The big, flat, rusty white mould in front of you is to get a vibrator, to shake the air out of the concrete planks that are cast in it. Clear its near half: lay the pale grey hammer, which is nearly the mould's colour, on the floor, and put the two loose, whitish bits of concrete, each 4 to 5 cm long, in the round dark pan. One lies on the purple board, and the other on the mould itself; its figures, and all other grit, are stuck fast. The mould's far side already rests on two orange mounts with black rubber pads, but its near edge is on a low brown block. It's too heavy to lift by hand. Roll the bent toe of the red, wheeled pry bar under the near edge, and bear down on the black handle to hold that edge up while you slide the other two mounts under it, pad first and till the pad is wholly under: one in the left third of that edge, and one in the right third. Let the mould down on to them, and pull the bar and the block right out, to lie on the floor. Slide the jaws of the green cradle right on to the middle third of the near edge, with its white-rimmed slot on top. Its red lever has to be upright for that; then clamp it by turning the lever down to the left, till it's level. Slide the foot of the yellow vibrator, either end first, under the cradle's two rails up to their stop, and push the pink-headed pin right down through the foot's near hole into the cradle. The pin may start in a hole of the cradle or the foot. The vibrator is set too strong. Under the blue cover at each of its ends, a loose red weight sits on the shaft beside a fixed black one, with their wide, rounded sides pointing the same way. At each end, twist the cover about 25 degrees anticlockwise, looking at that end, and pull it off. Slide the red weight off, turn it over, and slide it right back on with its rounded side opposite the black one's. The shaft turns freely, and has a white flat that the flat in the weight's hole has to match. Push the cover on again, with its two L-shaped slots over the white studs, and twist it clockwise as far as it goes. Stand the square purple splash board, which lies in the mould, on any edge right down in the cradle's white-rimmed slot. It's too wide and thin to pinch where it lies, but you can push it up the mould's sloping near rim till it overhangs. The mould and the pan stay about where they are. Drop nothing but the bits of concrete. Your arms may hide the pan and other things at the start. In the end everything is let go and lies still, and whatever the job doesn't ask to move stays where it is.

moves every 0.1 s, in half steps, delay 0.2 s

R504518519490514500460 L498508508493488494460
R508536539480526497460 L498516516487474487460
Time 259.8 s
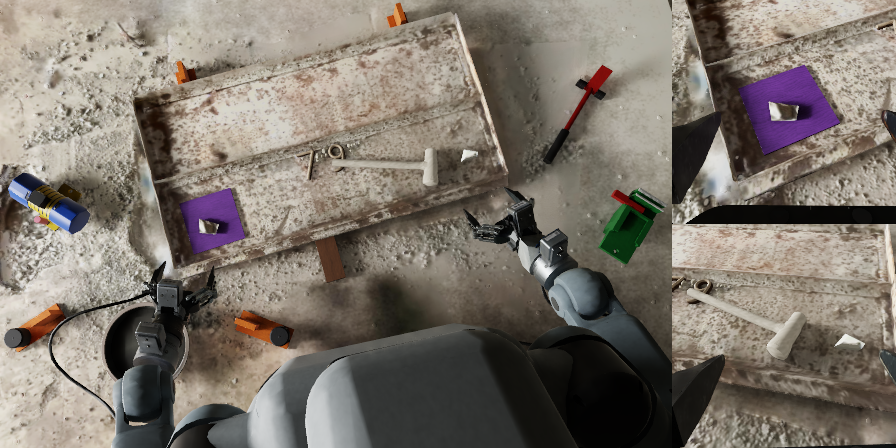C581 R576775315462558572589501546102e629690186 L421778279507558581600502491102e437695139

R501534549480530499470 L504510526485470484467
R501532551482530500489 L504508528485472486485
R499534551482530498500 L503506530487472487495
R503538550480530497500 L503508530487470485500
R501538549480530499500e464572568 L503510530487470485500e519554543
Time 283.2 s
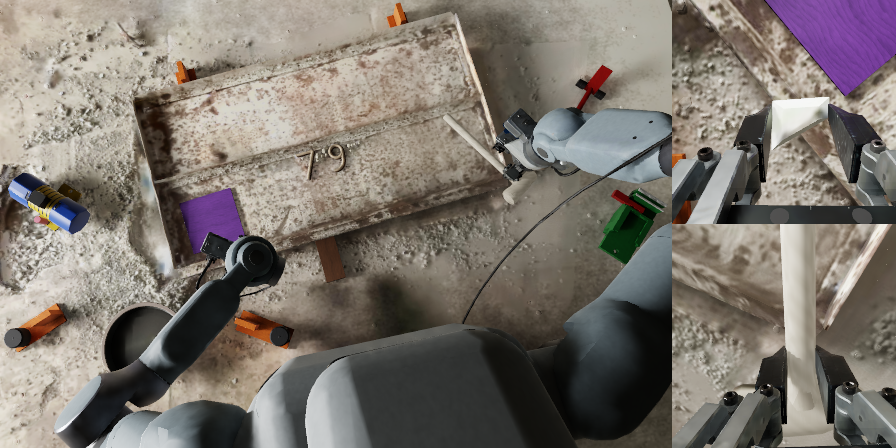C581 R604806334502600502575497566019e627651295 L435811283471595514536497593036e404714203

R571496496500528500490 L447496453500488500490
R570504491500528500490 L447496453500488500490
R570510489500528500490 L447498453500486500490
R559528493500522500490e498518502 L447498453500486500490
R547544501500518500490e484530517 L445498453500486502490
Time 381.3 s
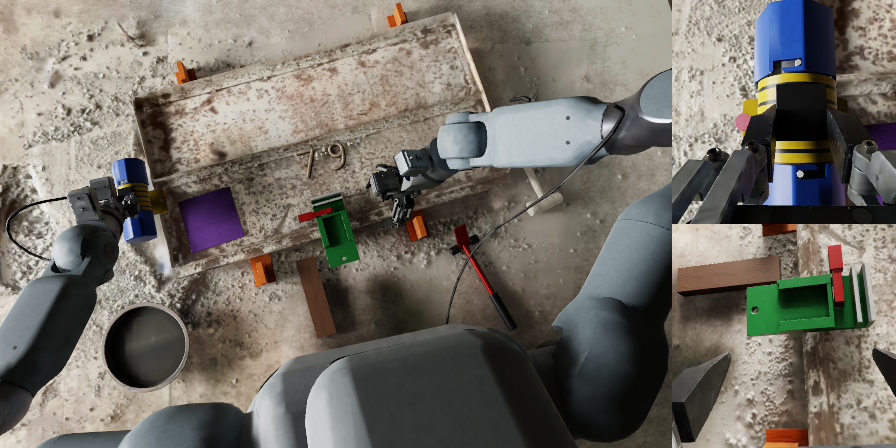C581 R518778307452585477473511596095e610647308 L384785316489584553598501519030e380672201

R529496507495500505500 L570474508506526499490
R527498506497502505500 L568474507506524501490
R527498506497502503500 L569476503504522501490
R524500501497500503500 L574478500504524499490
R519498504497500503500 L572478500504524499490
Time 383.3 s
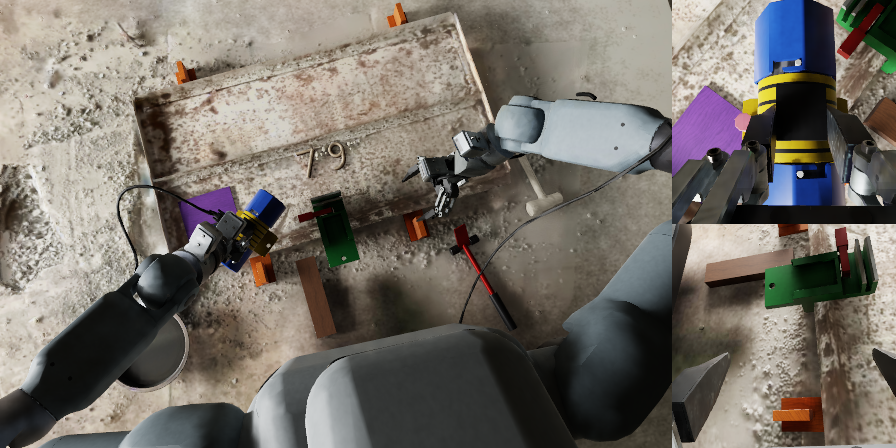C581 R535776309442576471474516595095e624649298 L452782296531584544579503439030e380674201

L578484483503524497490
L576484482505524497490
L575484484505522497490
L576484481503522497490
L580482481503524497490
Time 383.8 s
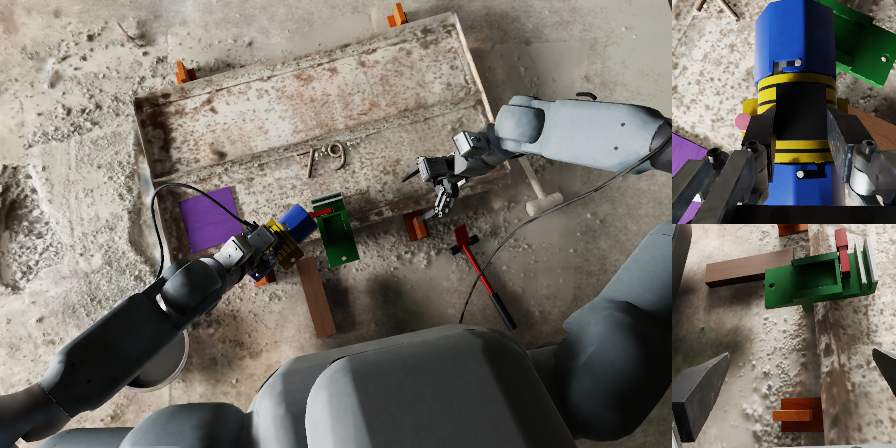C581 R535776310442576471474516595095e624649298 L469782288539584537565503424030e382679204

L578484481503522497490
L578484481505522497490
L579484479505524497490
L577484479503524497490
L577484479503522497490e511522542
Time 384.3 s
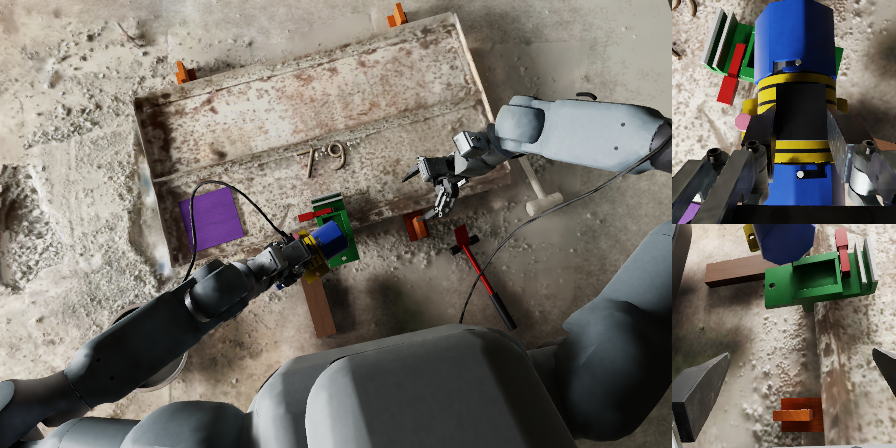C581 R535776310442576471474516595095e624649298 L485782281545585528549503413030e384686209

L572484480503520497490e511520543
L565482484503520497490
L552484489503516497490
L538494494503510497490
L530504497503506497490
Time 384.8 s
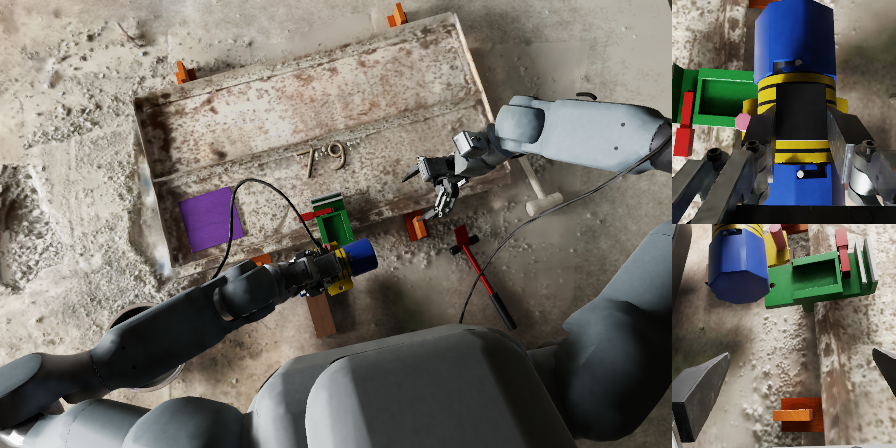C581 R535776310442576471474516595095e624649298 L500782275549585520534503406030e387691217

L523508499503506497490
L520506501503504497490e502498525
L520502501e502496527
L519498504503504497490
L517498506503504497490
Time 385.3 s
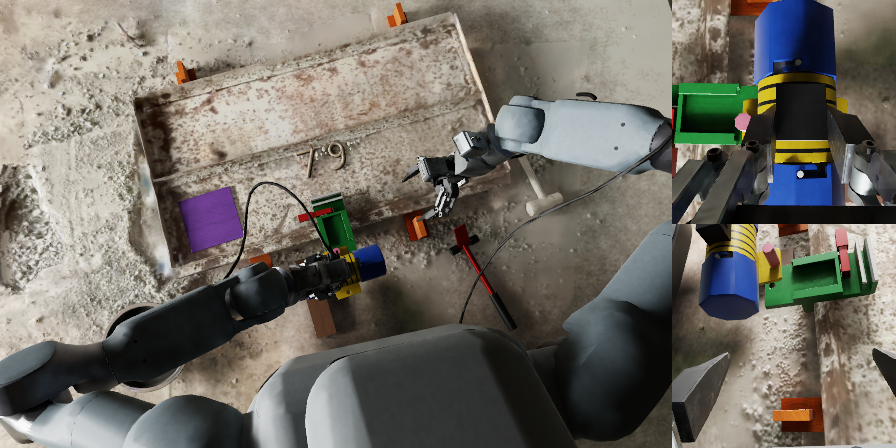C581 R535776310442576471474516595095e624649298 L503786273550585518530503405030e389694221

L519498504503504497490
L518496504
L516490504e500496516
L513488505e499494514
L513486507
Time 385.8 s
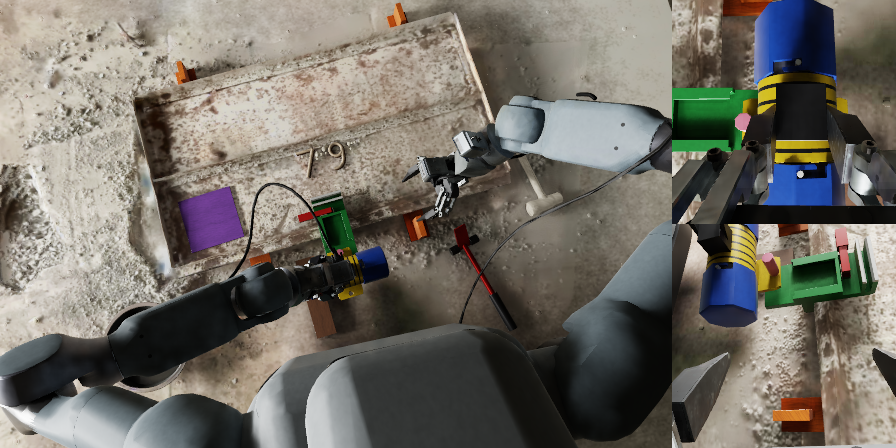C581 R535776310442576471474516595095e624649298 L505789273550585517529502404030e389694224

L512486509
L512486509
L513486507
L513486507
L513486507
L513486507
L513486507
L511488505
L507492504
